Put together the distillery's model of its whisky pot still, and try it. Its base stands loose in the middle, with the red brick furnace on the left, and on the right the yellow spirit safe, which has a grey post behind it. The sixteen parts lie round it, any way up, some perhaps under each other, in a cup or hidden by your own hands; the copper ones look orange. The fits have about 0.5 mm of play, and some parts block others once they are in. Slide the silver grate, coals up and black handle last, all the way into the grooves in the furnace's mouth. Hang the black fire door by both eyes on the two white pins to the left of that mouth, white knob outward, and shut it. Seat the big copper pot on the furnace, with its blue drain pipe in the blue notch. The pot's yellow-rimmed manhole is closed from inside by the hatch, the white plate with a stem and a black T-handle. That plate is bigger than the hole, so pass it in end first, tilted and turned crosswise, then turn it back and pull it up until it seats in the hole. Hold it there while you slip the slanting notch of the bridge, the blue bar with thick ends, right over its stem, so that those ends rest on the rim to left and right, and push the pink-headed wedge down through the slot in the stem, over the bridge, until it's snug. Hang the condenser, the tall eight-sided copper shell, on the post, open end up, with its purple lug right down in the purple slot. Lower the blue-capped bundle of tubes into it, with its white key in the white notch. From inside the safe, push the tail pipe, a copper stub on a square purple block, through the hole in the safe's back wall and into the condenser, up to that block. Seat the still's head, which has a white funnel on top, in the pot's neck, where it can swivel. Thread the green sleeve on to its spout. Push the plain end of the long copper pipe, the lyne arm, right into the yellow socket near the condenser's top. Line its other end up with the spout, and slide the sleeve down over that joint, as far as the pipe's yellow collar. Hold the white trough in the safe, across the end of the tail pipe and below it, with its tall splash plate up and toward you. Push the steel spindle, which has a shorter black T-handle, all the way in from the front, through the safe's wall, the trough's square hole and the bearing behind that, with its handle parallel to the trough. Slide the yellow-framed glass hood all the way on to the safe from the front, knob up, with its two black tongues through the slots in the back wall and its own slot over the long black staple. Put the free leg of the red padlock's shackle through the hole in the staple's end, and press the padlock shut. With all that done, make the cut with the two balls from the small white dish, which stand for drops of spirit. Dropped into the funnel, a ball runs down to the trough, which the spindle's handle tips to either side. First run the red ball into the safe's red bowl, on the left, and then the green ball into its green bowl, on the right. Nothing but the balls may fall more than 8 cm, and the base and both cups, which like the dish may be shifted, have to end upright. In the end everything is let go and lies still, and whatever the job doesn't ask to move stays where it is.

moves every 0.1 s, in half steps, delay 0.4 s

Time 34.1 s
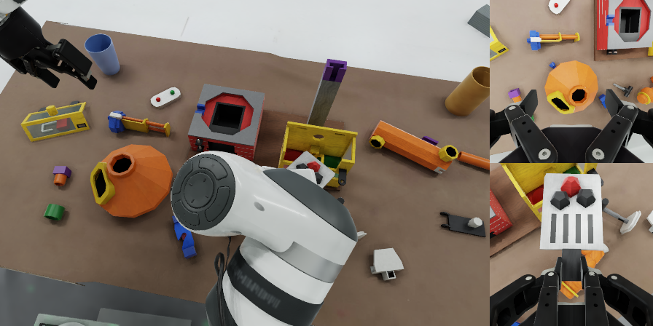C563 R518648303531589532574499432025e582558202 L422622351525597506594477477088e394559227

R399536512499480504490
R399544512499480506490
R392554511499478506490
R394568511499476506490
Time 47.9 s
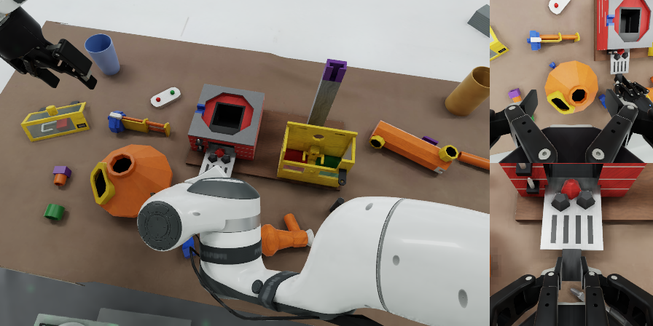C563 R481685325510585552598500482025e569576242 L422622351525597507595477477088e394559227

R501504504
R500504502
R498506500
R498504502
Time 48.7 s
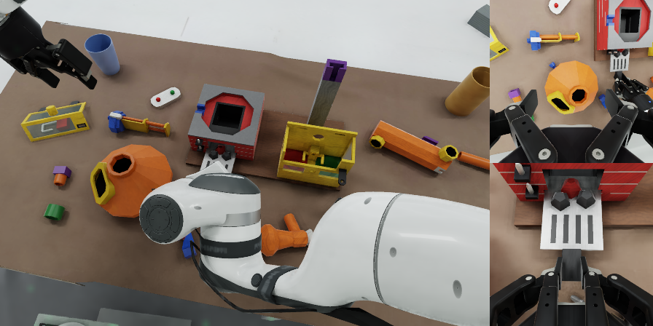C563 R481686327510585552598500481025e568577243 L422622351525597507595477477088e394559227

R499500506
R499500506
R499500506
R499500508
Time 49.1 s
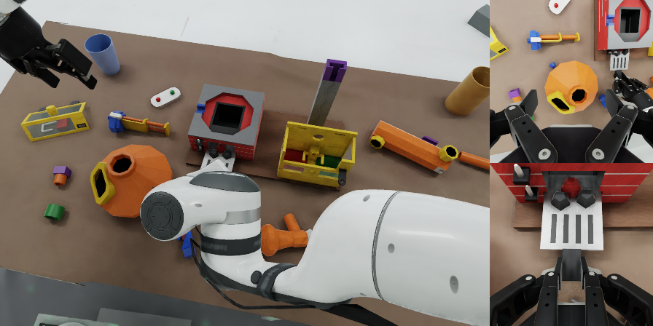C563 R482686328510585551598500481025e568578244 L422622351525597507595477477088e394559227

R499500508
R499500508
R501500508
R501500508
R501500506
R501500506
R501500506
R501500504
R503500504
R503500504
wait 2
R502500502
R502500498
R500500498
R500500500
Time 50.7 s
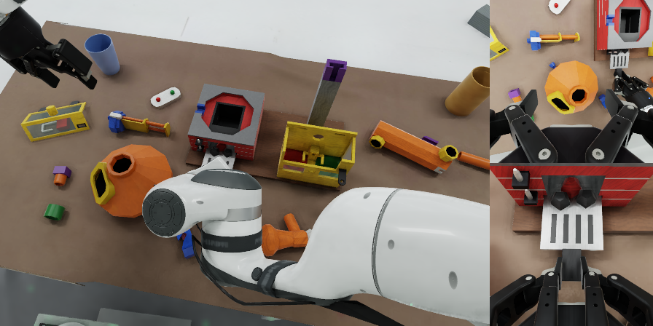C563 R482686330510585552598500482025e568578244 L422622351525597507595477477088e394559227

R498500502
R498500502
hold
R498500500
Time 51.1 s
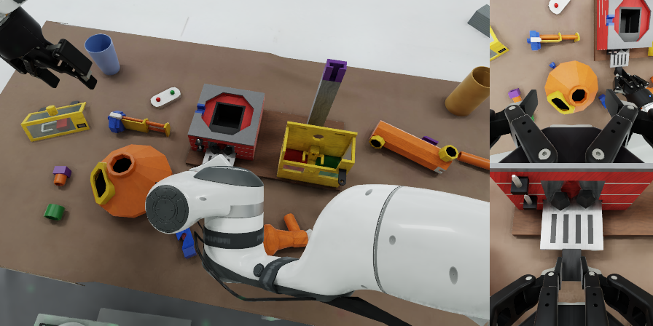C563 R482686331509585552598500482025e569578245 L422622351525597507595477477088e394559227

R498500500
R498500502
hold
hold
R498500502
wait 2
R498500502
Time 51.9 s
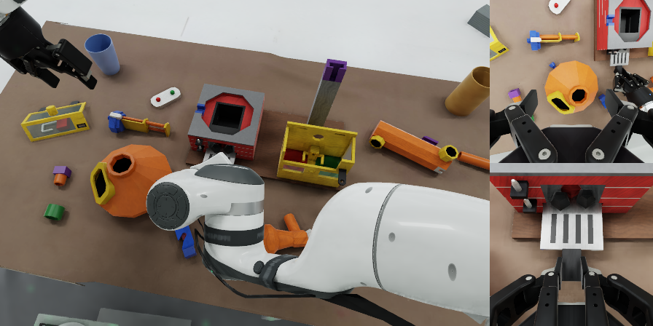C563 R483686333510585552598500482025e569579245 L422622351525597507595477477088e394559227

hold
R500500502
R502500502
hold
R503500504
R503500504
R505500503
R504500501
R504500501
R504500501
R504500501
R503500504
R501500508
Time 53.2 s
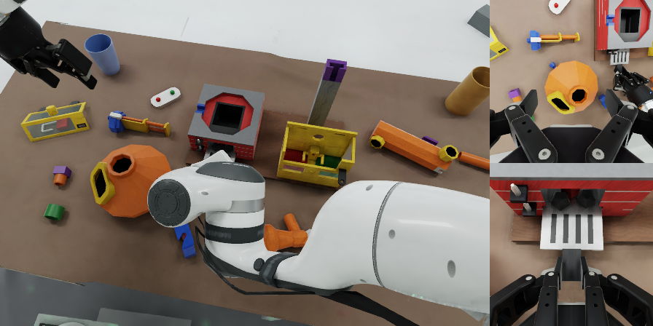C563 R483686334509585552598500482025e569579246 L422622351525597507594477477088e394559227

R501500508
R503500508
R505500505
R503500506
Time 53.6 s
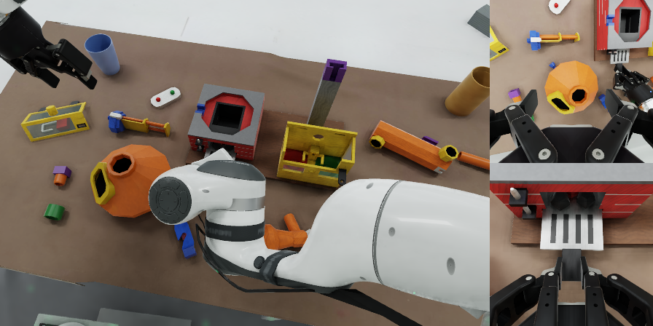C563 R483686334509585552598500482025e569579246 L422622351525597507595477477088e394559227

R503500506
R503500504
hold
R502500502
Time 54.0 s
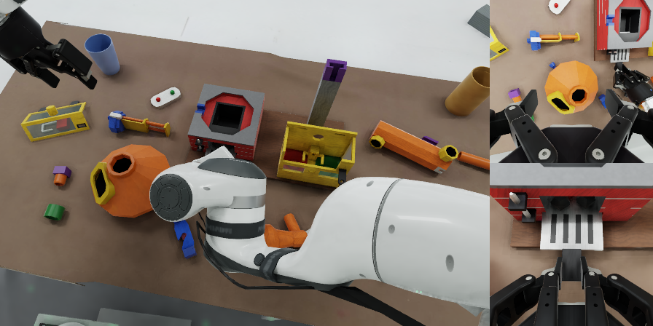C563 R483686336509585552598500482025e569580246 L422622351525597507594477477088e394559227

R500500500
R500500500
R500500500
hold
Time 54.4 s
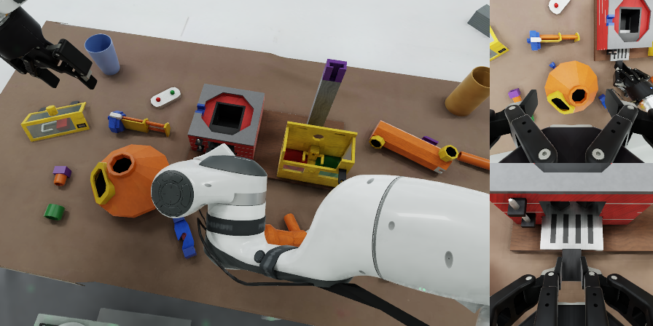C563 R484686337509585552598500482025e569580247 L422622351525597507594477477088e394559227

R500500500
R500500502
hold
hold
R500500502
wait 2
R500500502
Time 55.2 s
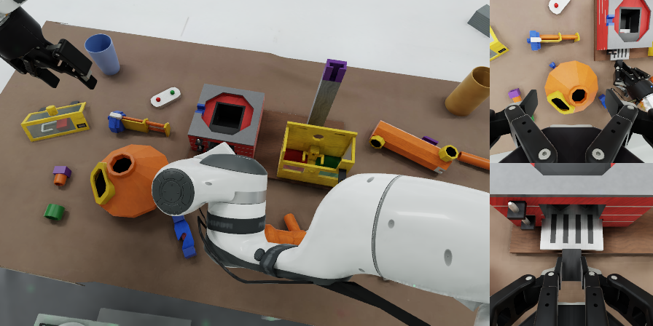C563 R484686338509585552598500482025e569580247 L422622351525597507594477477088e394559227

hold
hold
R500500502
hold
R500500502
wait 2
R502500502
hold
R504500501
R506500501
R506500501
R506500501
R506502499
R504502499
R502502500
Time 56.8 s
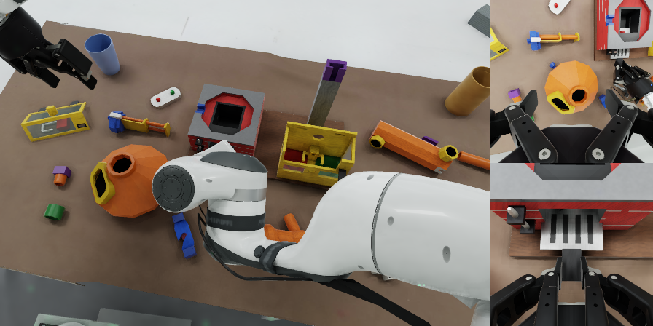C563 R484686340510585552598500482025e569581248 L422622351525597507594477477088e394559227

R500502500
R500502500
R498502498
R496502499
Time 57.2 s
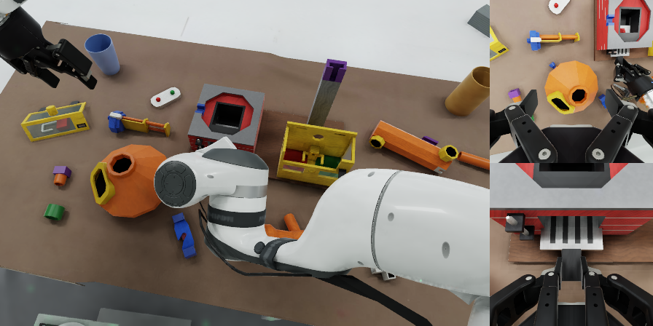C563 R485686341510585552598500482025e569582249 L422622351525597507594477477088e394559227

R495502497
R495502497
R497502494
R497502494
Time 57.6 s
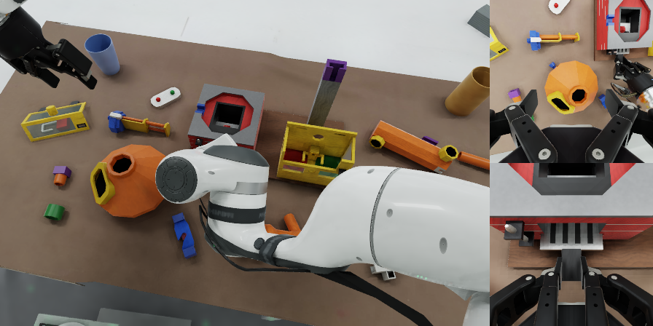C563 R485686343510585552598500481025e569582249 L422622351525597507594477477088e394559227

R497502494
R497502494
R499502496
R499502496
R499502496
R497502496
R497502496
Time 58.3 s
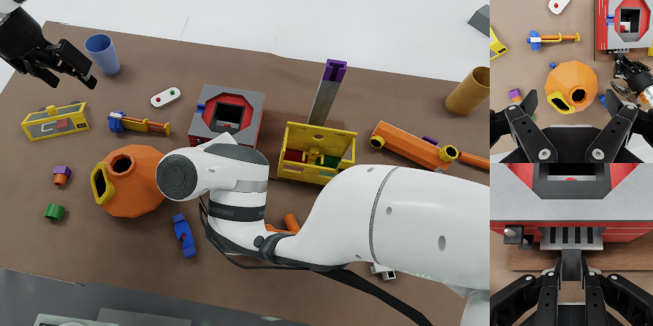C563 R485686344510585552598500481025e569583250 L422622351525597507594477477088e394559227

R498502500
R498502502
R496502503
R496502501
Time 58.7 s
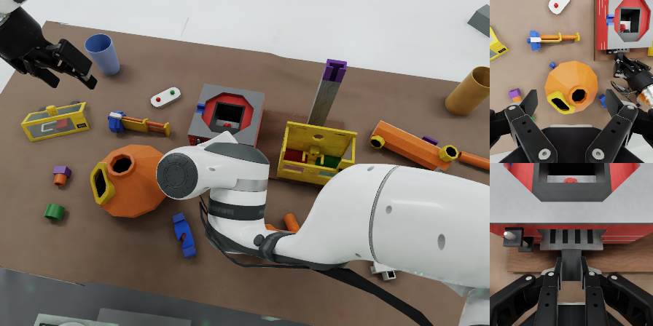C563 R485686345510585552598500481025e569583250 L422622351525597507594477477088e394559227

R496502499
R496502499
R498502498
R498502500
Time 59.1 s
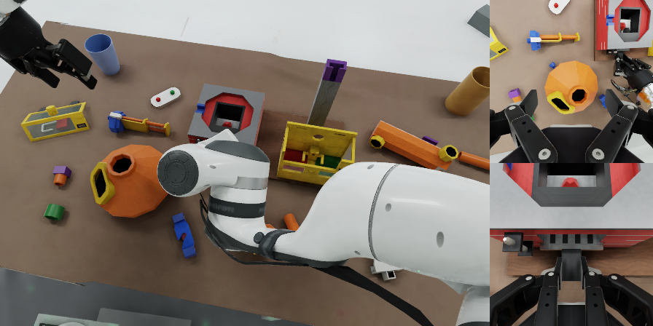C563 R485686346510585552598500481025e569583250 L422622351525597507594477477088e394559227

R496502503
R496502503
R496502503
R498502502
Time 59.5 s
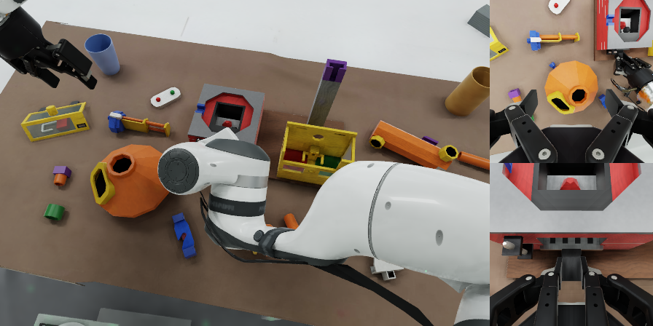C563 R486686347510585552598500481025e569584251 L422622351525597507594477477088e394559227

R500502502
R502502502
R504502501
R507502503
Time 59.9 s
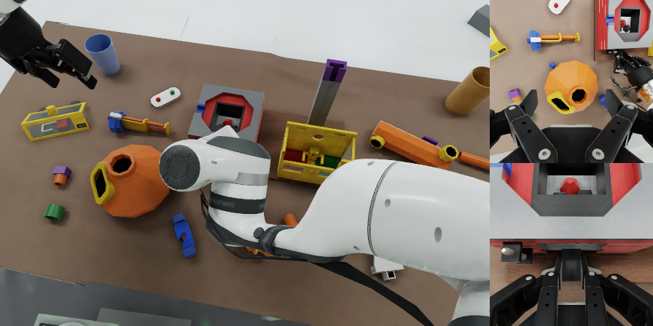C563 R486686348510585552598500481025e569584251 L422622351525597507594477477088e394559227

R509502503
R509502503
R509502503
R509502503
R509500503
R509500503
R509500504
R509500504
R500500500
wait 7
R500500500500500500514
R500500500500500500510
R500500500500500500510
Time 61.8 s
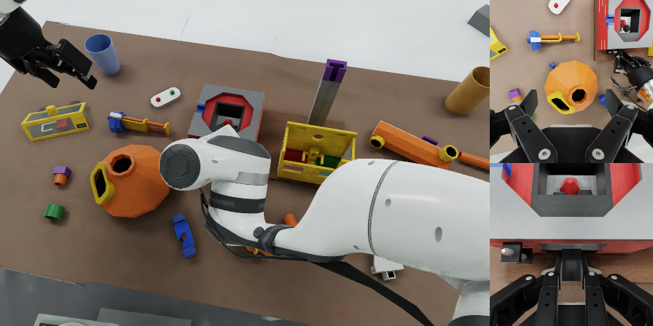C563 R486686348510585552598500482025e569584251 L422622351525597507594477477088e394559227

R500500500500500500506
R497504494
R494506491
R494506491
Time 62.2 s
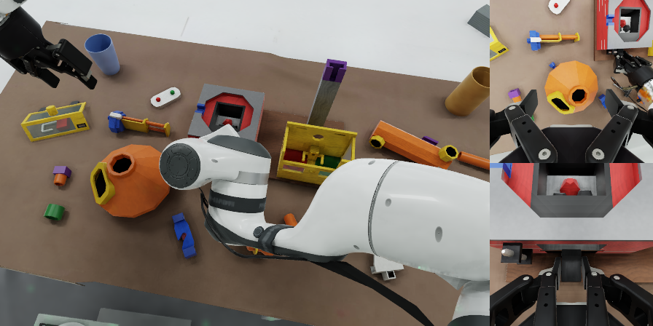C563 R486686349510585552598500482033e569584251 L422622351525597507594477477088e394559227

R496504491
R496500491
R497498492
R499498494
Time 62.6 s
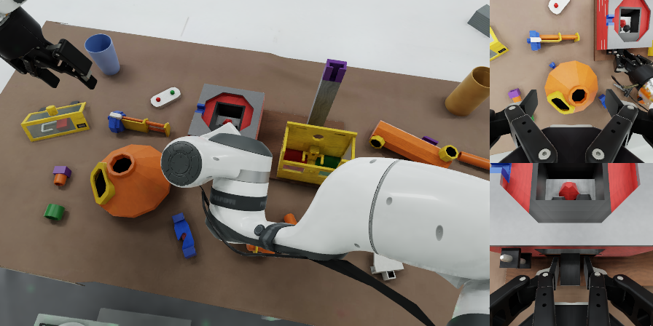C563 R486686349510585552598500481035e569585252 L422622351525597507594477477088e394559227

R501498496
R504498497
R506498497
R506498497
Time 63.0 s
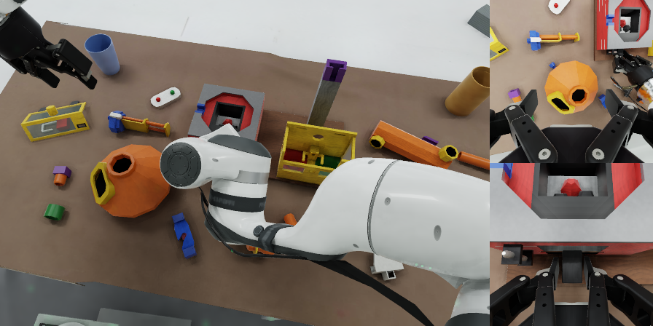C563 R486686349510585552598500482035e569585252 L422622351525597507594477477088e394559227

R506498497
R506498497
R506498497
R506498497
R506498497
R504498499
R504498499
R504498499
R504498499
R504498499
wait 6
R499490496
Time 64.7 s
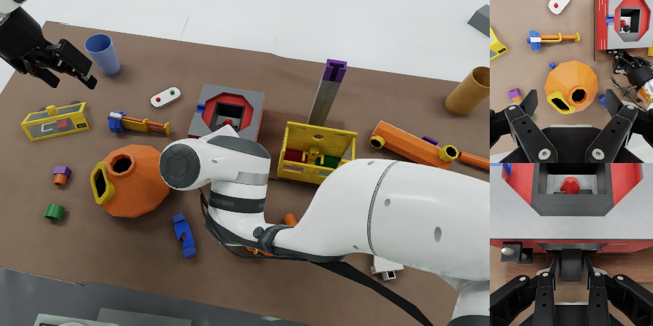C563 R486686348510585552598500482035e569584251 L422622351525597507594477477088e394559227

R498480488
R498458478
R498440466496498501500
R507416458490498500500
R518400456486496501500
R542384464482494499511
R561378469480492502511
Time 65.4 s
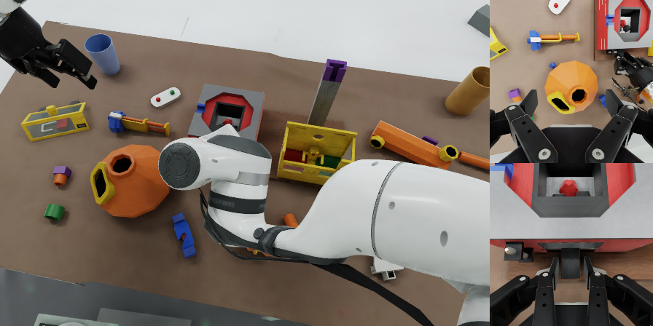C563 R486684347510585551598500480035e569582250 L422622351525597507594477477088e394559227

R585384474480492502511
R598390478480492502500
R602418479482492501500
R596438480484492501500
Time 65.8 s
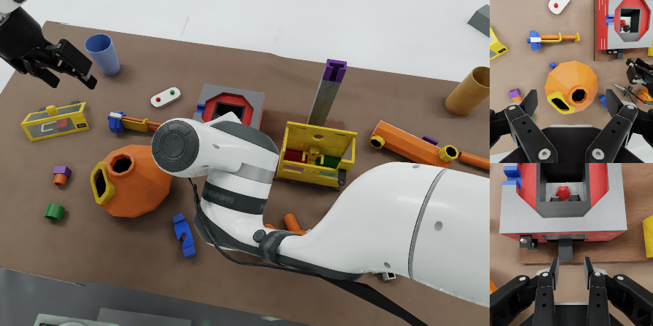C563 R487671341509588546598501479035e572576244 L422622351525597507594477477088e394559227

R590456482486492501500
R560474485490492500500
R561478487490492500500
R564480484488492500500
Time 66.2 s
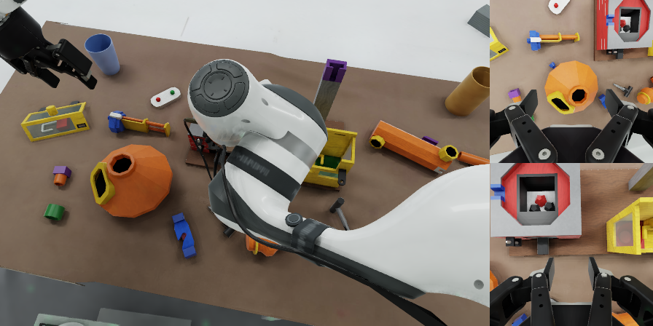C563 R502653338507594535598500479046e580567233 L422622351525597507594477477088e394559227

R577476486486492503500
R564476492492492501500
R570476493492492501500
R573480489490492502500
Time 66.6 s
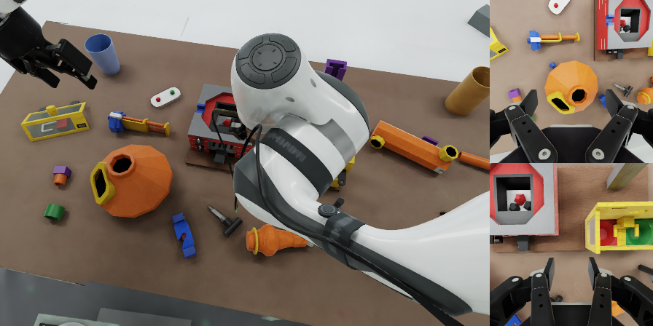C563 R514649335506596528598499479046e584563225 L422622351525597507594477477088e394559227

R583480487488490502500
R568482494492492501500
R570482493492492501500
R572486491490492502500
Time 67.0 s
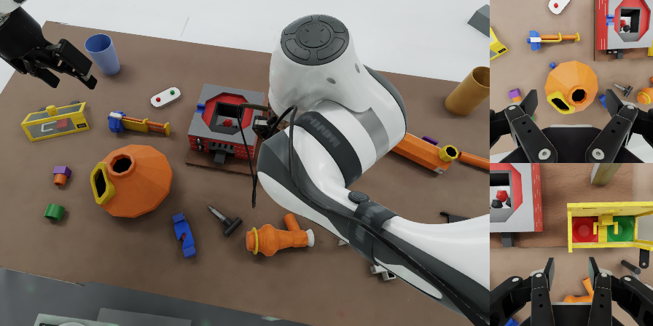C563 R525646334505597522598500479046e585561220 L422622351525597507594477477088e394559227

R583486489488490502500
R566486494492490501500
R568486494492490501500
R572488491491490504500
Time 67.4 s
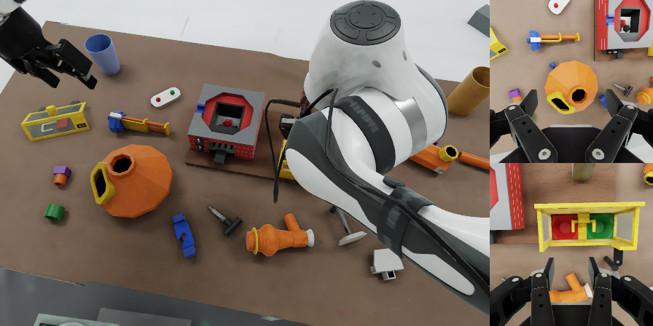C563 R537645332504599516598499479046e586560216 L422622351525597507594477477088e394559227

R581490489489490504500
R566490494492492503500
R568490494492492503500
R570492491491492504500
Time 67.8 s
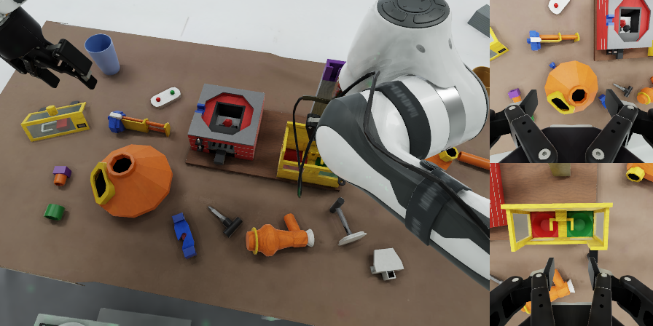C563 R548644330503599510598499480046e587559213 L422622351525597507594477477088e394559227

R579492490489490504500
R564492494491490504500
R566494496491490504500
R568496494489490504500
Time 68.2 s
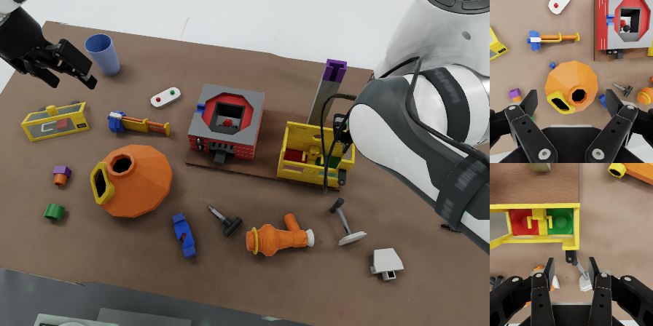C563 R560644329502600504598499480046e588559211 L422622351525597507594477477087e394559227

R578494494489490504500
R561492499491492506500
R565492500491492506500
R569492502489490506500
